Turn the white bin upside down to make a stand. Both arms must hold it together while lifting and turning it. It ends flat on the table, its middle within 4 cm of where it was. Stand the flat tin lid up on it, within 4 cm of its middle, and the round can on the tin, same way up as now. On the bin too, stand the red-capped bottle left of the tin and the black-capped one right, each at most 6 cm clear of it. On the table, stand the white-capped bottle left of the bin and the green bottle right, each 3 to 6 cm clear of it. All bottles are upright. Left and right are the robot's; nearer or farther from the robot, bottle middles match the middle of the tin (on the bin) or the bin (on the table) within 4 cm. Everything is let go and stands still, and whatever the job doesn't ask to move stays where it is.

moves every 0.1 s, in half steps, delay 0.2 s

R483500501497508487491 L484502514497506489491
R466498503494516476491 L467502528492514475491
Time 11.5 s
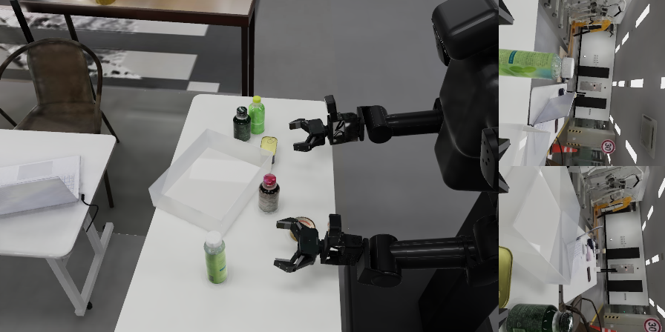C544 R529734521401516494495506600107e666702517 L510730413401495509509494599107e643707396

R452480499492518475484e456512517 L457490534491518474484e473500442
R451480499492516475488e443512526 L457486534491518474488e455500431
R449480498495514474484 L456490538489520474484
R449480498492516475489 L456484540490518476489
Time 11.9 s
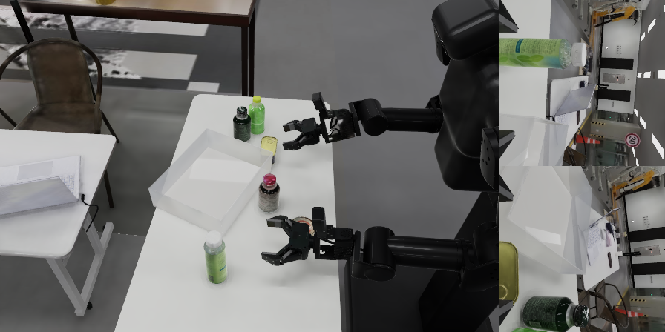C544 R524736522405531504507510599096e662704517 L505732417402510516515495599096e641707392

R447476498492518477484e407510497 L454486537492518477484e422494459
R448478502492518475489e398506501 L454486537492518475489e409488456
R445480503497516474484 L452486532488518476484
R445480503495518474489 L450482536490518476489
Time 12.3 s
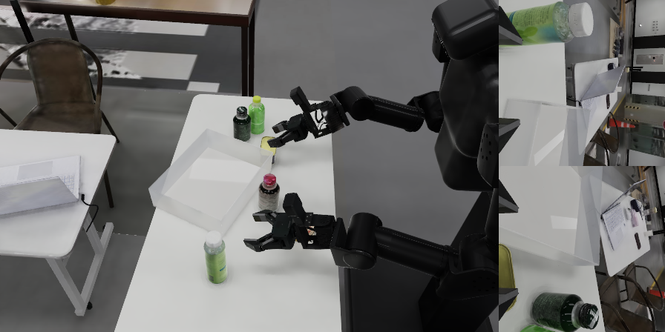C544 R515735522417554513523511597076e645706516 L497733425411535528529497596076e627706384

R445480497491518474484e383482494 L450486536491518474483
R446480501492516477488 L454488531490516476488
R462484508498510485492 L467486520494510486493e429474493
R470488504497508489489 L473490515495508488489e440472492
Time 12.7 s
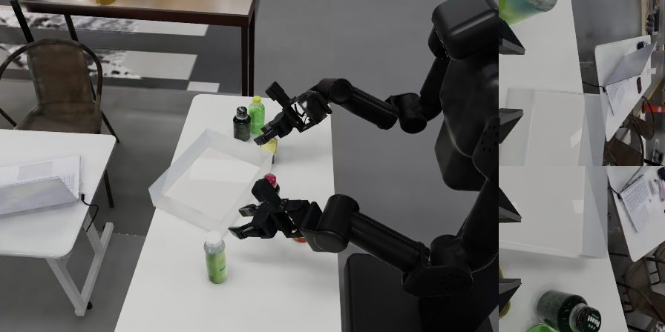C544 R507734522432571520537509592058e624704514 L489733432424554536540497591057e608703382

R475498501496510486490e449478513 L476502512494508486490
R474496503496510486493 L475496516495508488493
R478494506499506489500 L479496515496506491500
R484494500498504493500 L487498511498504493500
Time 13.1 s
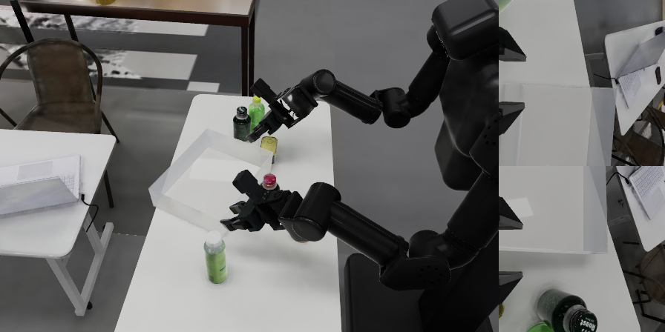C544 R501733522442578523545507589046e612700515 L484733435432563538545496589045e596698382

R488500499 L491502510
R489506501499502498500e489492530 L492506508e483488493
R489510503e490490537 L491508510501502498500e481486493
R490512514503502497500 L487508503
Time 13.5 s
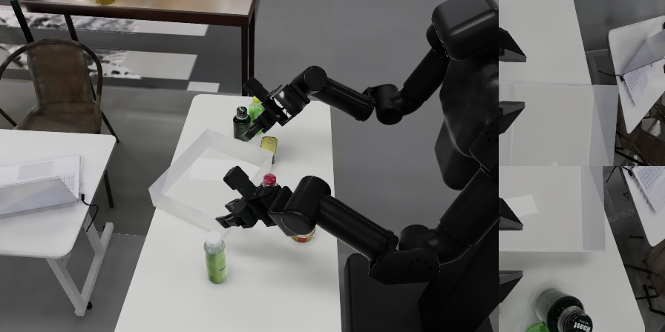C544 R499732523446581524547506588045e606698515 L481733437435566538547495588044e591695383

R492508506 L491504504499502498500
R496502501e495494519 L497502503
Re499496518
R500500508
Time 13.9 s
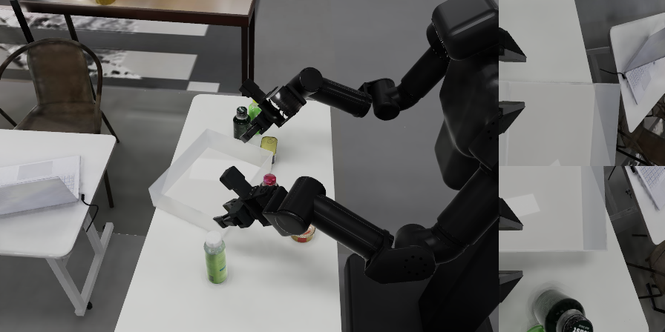C544 R497734523447582523548506587045e605696520 L480734438437567539548494588044e588693383

hold
hold
hold
hold
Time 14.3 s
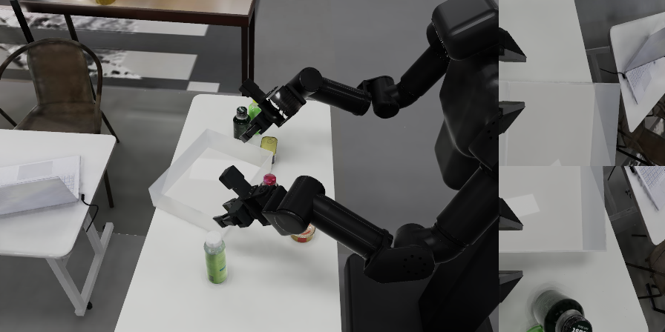C544 R497734523447582524548506587045e604696522 L480734439437567539548494587044e587693383

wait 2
R488522507 L480522511
R474542511 L462542523
R475546514 L459544528
R473542513e477478531 L457540527
R468546516e472474532 L453542528
R478536521 L464532523
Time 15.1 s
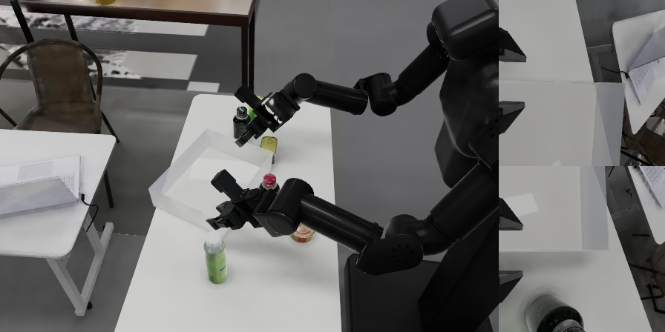C544 R492742525447582523548506587045e602694524 L473742443437567539548494587044e582690389

R480528513 L469526520e463466529
R477530508 L465526519e459458536
R486522504500500500460 L475518508498500501460
R492508498500500500460e488488513 L488502507499500502460
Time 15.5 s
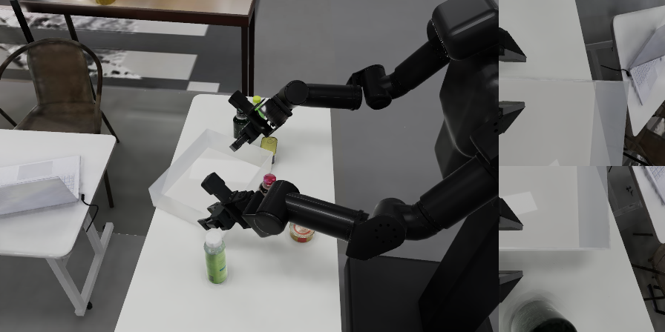C544 R487750528447582524548505587045e598690527 L466749447437567540548493587044e576685396

R497500497500500500467e493490517 L494498500499500502468
R500500506502500499486 L498500499499500502488
R498498501
hold
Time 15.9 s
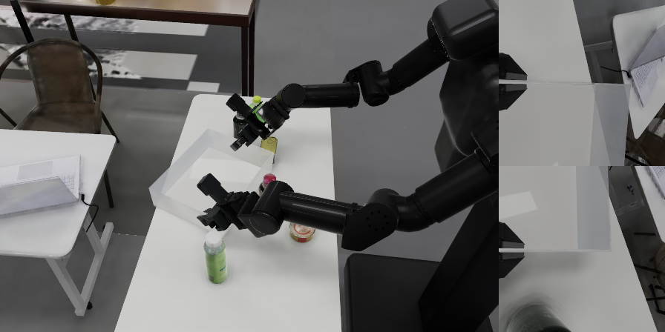C544 R486752528448582524549505587004e596688529 L464751448437567539548494587005e573682400

R498486499 L499488498e495494482
R501474498e501494519 L499476498e495494474
R499456498e500492523 L496456499
R493442502 L493440502
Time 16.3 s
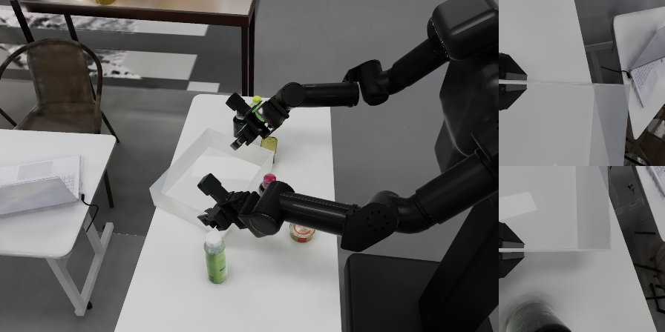C544 R487751528449582524549505587004e596688530 L464750448437567539548494588005e572682398

R492446500 L494446500
R492460500 L496460499
R496478499 L498478499
R496486499 L496488501
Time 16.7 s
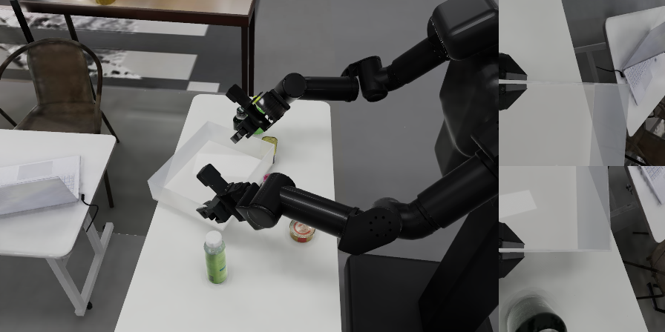C544 R487743528449582524549505587004e596687533 L464742448437567539548495587005e572681393

R496492499 L498494501
R496494499 L498494499
R496496499 L498494499
R496494499 L498494499
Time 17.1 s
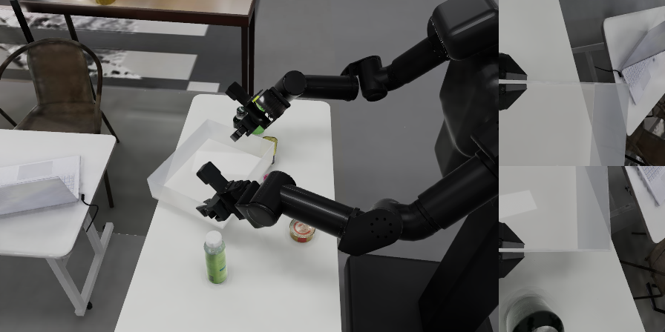C544 R486741528448582524549505587004e596687533 L464740448437567539548495587005e573681392

R496494499 L498494501
R496494499 L496494501
R496494499 L496496501
R496494499 L496496499
R498496499 L498496499
L498496499
L498496499
L498496499
L498496499
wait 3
R496460501504496507497 L502466501504498507514
R492422500508494517497 L504432499508496515500
R484402500513492527497 L507424496507494512500
R482402497514490531497 L513442489501492502493
R482410497516490533497 L510448493498492493491
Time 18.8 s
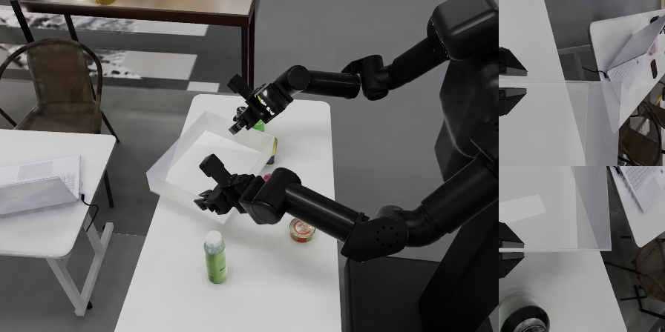C544 R485733529443578526547505588004e597687535 L464732449432562540547495588014e574683389

R481416495515490535497 L507450491493492488494
R483430493513490535497 L502456494494494486500
R485440494513490535497 L499462496495494488500e471468508
R486458490514490533497 L500482494494492486500e474468511
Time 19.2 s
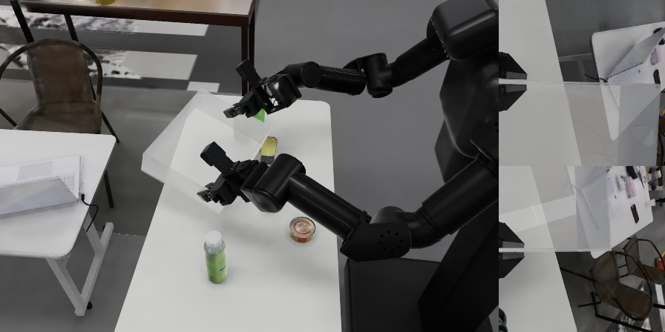C544 R481713528423557529538505592004e602688540 L467721446433566534541495591006e574682388

R487470488514488533497 L501498490490492485500
R487482488511488534497 L500506494492492485500
R488486490511490534497 L497508495494492486500
R488494490510492532497 L498512493494492484500
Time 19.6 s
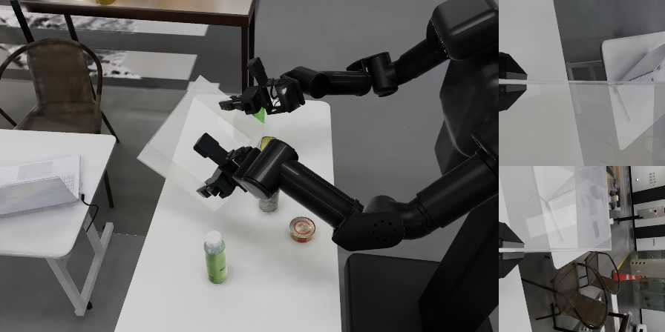C544 R477704527409533527530504595004e607690543 L467717445438574527536496593006e569676391

R488494490509492534497 L498512493494492484500
R489494489509490534497 L496510493494492484500e472454517
R489496489507490533497 L496510493494492484500e470448517
R489498487505492526497 L489504487494494498494
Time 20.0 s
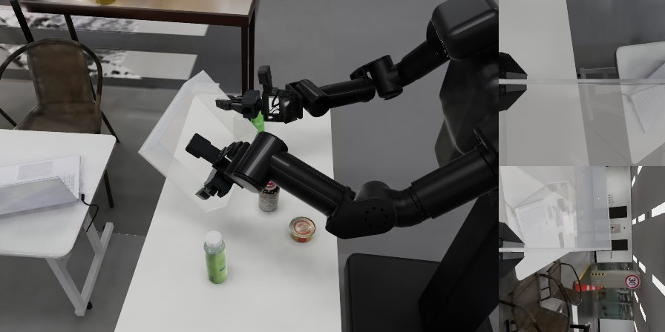C544 R474700525403506522522503598004e610692541 L466720444445581521530496595006e565671396

R489498487503496519497 L489502489499494510494
R487492486503496518514 L493508488502494515500
R488494484502496515500 L494510486502496515500
R487496486500492500500 L493508490504494524500
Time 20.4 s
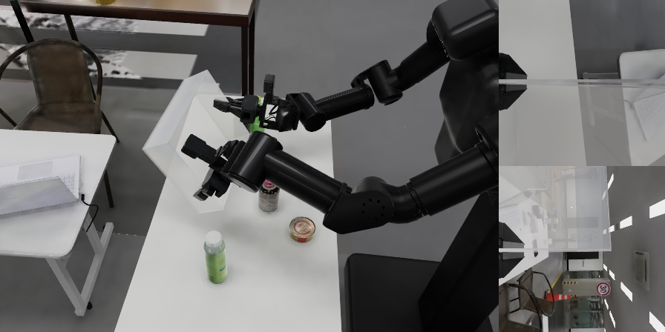C544 R472700523402488517517502599004e608693537 L465720442444581518526497597004e564669395

R489506489500490485494 L490498497509492534496
R491498495501492482491 L498502499506492529496e539546463
R494500498500494479494 L502508499503494519496e527528470
R496498499500494479500 L499502502503496519496
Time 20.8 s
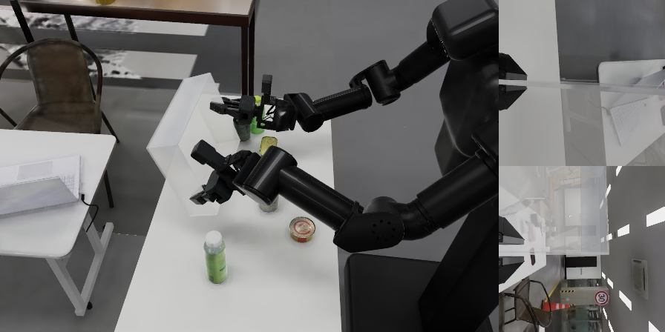C544 R470699521401488512512502599013e606693536 L462720440431570517522498598005e570678390

R496498499500494479500 L497496503505496520496
R494498498500496479500 L499498504503498518496
R494498498502496480500 L499496504503498519496
R494498498502494480500 L499496504505496520496
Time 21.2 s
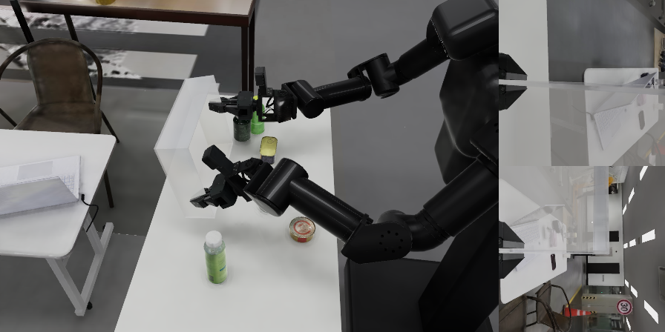C544 R469699520400506507507501600005e606690542 L462721439420559514517500599005e576684386

R496498501500494479500 L501498504505496518496
R496496501500496479500 L499498504503496518496
R496496501502496480500 L497494503503496519496
R496496501501496482500 L498494506503496519496
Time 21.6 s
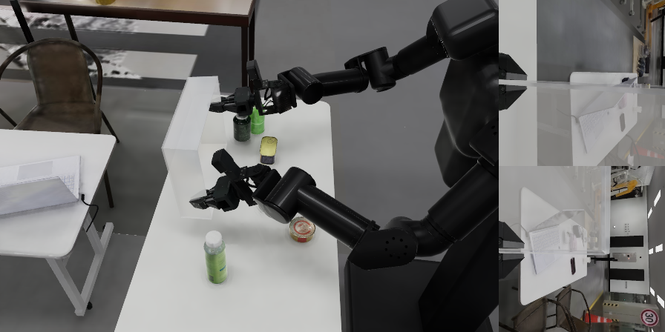C544 R468700519402521503503501600005e604686546 L462721438413547512514500599005e580688385

R495498503502496480500 L500498506503496519496
R493528502500498484495 L503530505502498507496e505504505
R491552502501500490495 L503562505501500496496e497500510
R498556499500500492500 L499548502
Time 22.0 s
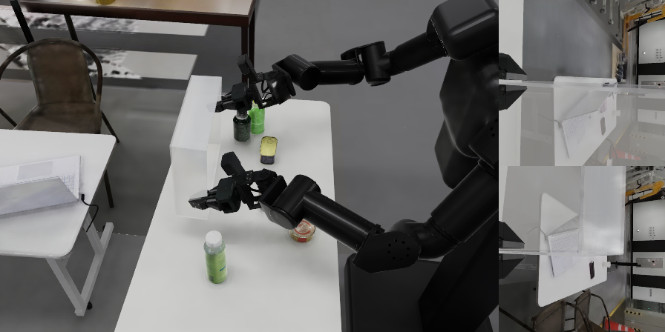C544 R468701519406535500500500600004e601683547 L461721438407536509510500599005e583690386

R500556500500502494500 L499546502499500496496
R498566501500502494500 L499556502500502494496
R501560498500500492497 L502550501498500493496
R500552500500500492497 L501542502499500496496
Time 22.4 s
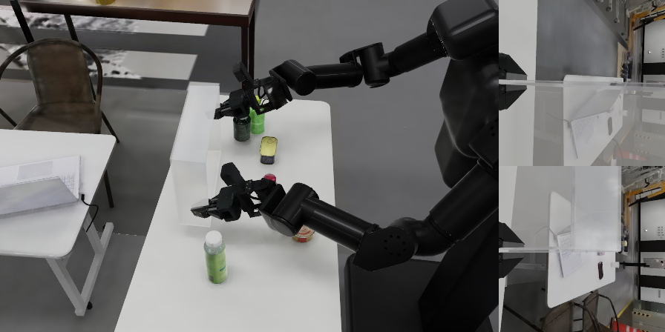C544 R467710519408539500500500600004e599683545 L461732438409539510511500599004e583691388

R498546501 L499538504501500496497
R500552500500500494497 L500544500
R500538500 L499528502499500498496
R500530500 L498520501e490492507
